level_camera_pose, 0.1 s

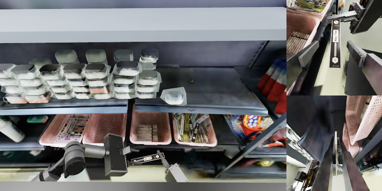R 78 710 294, -48 -2 88, 0 100 2, 3. L -28 672 261, 70 69 18, 24 0 -97, 54. Base. Camera 871, 0 70 71, 100 0 0
R520678323452498588500600502003 L493668315570569518524500403054 B500500500

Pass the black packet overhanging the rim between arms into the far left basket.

R520678323452498588500600502000 L493670315571569517523501403054
